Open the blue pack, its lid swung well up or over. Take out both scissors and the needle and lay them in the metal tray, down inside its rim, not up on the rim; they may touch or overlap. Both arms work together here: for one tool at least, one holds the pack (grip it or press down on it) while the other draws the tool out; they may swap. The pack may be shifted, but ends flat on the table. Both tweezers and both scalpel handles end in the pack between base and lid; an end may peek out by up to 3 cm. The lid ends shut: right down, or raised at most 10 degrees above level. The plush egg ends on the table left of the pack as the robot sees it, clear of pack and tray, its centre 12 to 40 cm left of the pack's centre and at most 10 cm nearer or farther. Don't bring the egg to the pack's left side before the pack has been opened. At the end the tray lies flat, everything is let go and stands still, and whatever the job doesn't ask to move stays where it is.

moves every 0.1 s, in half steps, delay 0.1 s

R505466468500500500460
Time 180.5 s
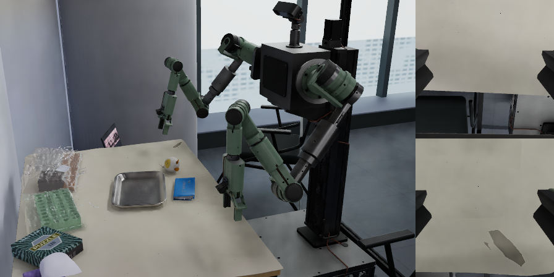C520 R444695796476597491466501594076e491675833 L520692586500600501466499594077e566668585

R514432433500498500460 L504504501
R506452449500498500460 L504504501
R501486485500498500460e480488491
R502500501500498500471e495496509
R500500500502498501485
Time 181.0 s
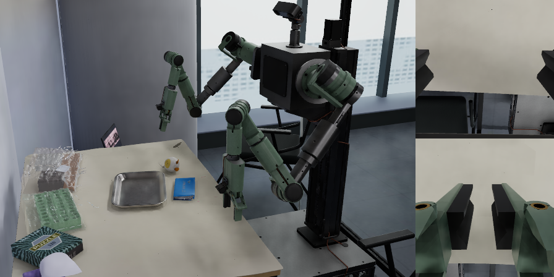C520 R445686788476597490467501594000e484672826 L520692586500600501466499594077e566668585

hold
hold
hold
R499500491499498497500e498498495
R495502473498490495500e496498482
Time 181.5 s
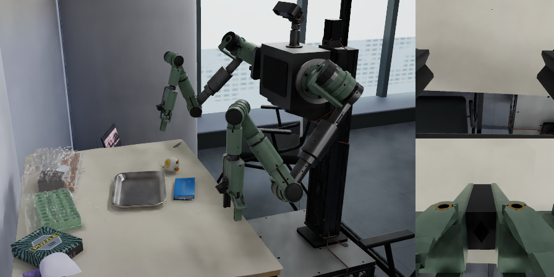C520 R445686788477597491466501594000e484672824 L520692586500600501466499594077e566668585

R488506445496480494500e493496468
R486508416493472491500e490494452
R486508393489466490500e487490436
R487508372487458489500e487486425
R493510355488452487500e486480416
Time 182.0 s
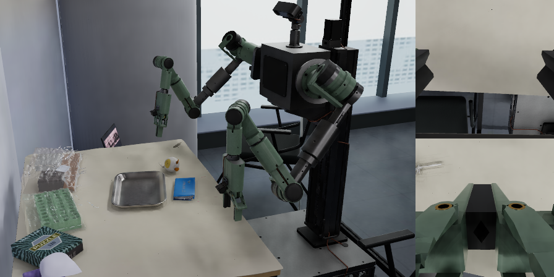C520 R442689765490597478442512580000e482669812 L520692586500600501466499594077e566668585

R502508343485450488500e486474410
R511506334484446490500e491470407
R523506332486444491500e492464404
R535504334486444493500e496460405
R547502341485446495500e501458411
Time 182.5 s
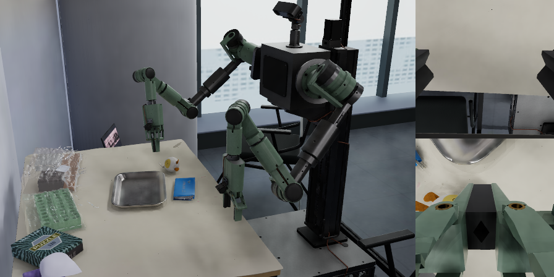C520 R446692722514593467412527539000e480662789 L520692586500600501466499594077e566668585

R556504352487450495500e505456417
R559504368491454497500e507456422
R558506387492458499500e508458431
R555506407492464499500e510464444
R549506430494472500500e510470455
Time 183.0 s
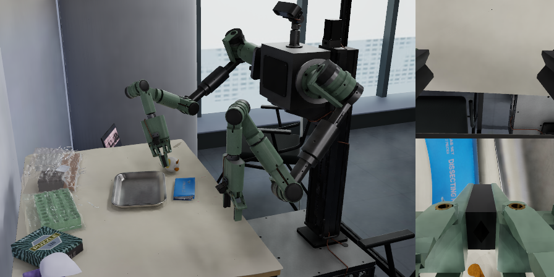C520 R460694690530589467405531497000e481652770 L520692586500600501466499594077e566668585

R535502451497480501500e508476467
R521502471500488500500e503484480
R509500488e501494492
hold
hold
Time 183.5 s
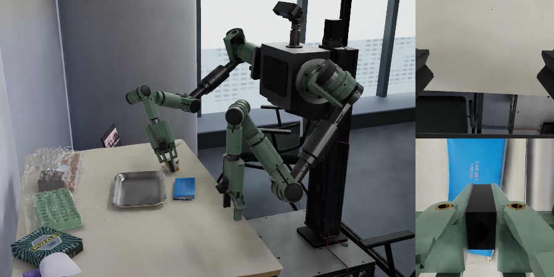C520 R466694683534589469406531487000e483649765 L520692586500600501466499594077e566668585

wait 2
R499530502e505514508
R501584503e517534519
R504596506e520538520
R504550508e512522513
R503512503
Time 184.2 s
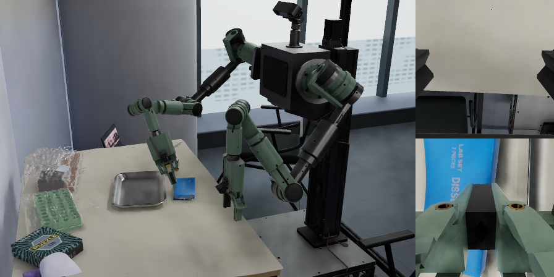C520 R466709684534589470406531487000e485653767 L520692586500600501466499594077e566668585

hold
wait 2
R500502500 L500500500500500500460
R500504500 L500500500500500500460
R502504501 L500500500500500500460
L500500500500500500477e512490472
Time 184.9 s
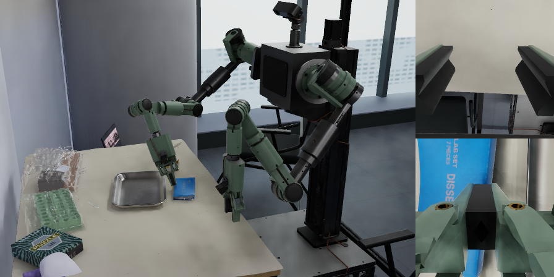C520 R466709684533589469406531487000e485653767 L520692586500600501466499594030e566668584

R502504501 Le515486465
R500506500
R501506498
R500504500
R500504500e497506509 Le516484463
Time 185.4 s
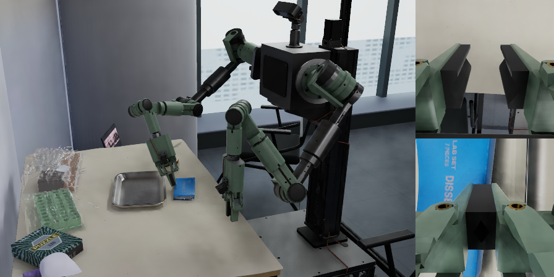C520 R466709683533589469406530487000e485653767 L520691586500600501466499594024e568666580

R500504500 Le517480459
R499506502 L503500497
R500500500 L500500500
R500500500
hold
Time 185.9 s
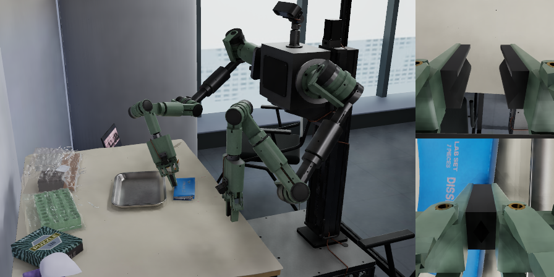C520 R467710683533589468406531486000e485654768 L519691586500600501466499594024e569664577

hold
R506500500
R515500501 Le502498494
R515500501
R515500501
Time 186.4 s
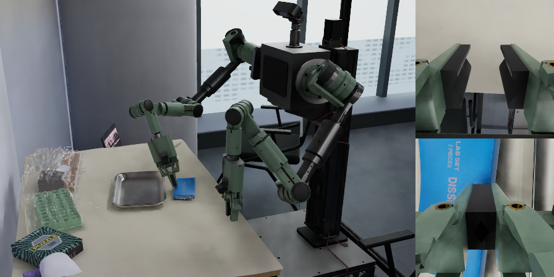C520 R468709683533589468406530487000e486655768 L519691586500600501466499594024e570664575

R515500501
R513500500 Le511486474
R511500500 Le513482469
R511500500
R510502502
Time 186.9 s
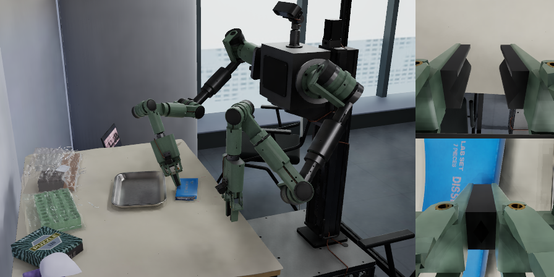C520 R471709683533589468406530487000e487656769 L519691585500600500465499594024e571662572

R508502501e495504509
R506500500e493502508 Le513482471
R506502502 Le513480469
R506500500 L503500497
R506500500
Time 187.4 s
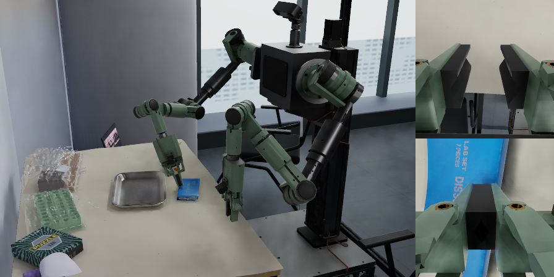C520 R473709683533589468406530486000e487657769 L519691585500600500465499594024e572660569

R504500501
R506502502
R506502500 Le508484479
R506502500 Le508484477
R504500501
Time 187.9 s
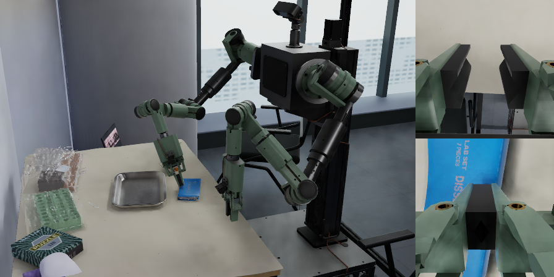C520 R474709683533589468406530486000e488658770 L519691586500600501465499594024e573659567

R506500502e493502508
R506500500e493502508
R504502499
R504502499
Le505490487
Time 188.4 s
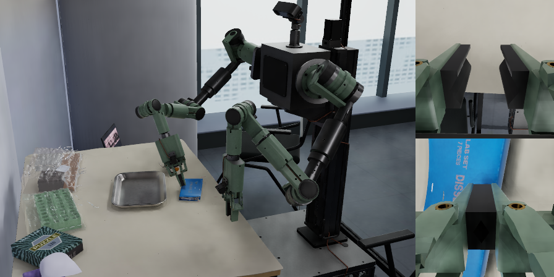C520 R475709683533589468406530486000e487658771 L519691586500600501466499594024e573658566

Le504490489
hold
hold
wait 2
L494502506499504502500e497498501
L480508527499518504500e487500508
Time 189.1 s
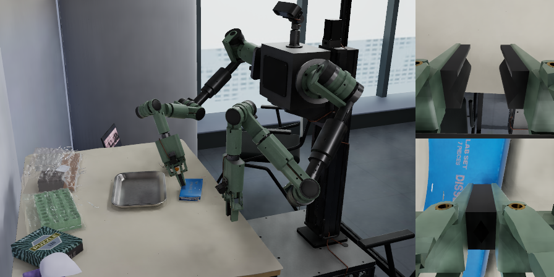C520 R475709683533589468406530486000e488658771 L519692586499600501466499594024e572657566

L461514554497534508500e474502520
L445518582496550511500e461504531
L435522608493564512500e451504540
L431522632492574516500e444502548
L432520652493582519500e442502553
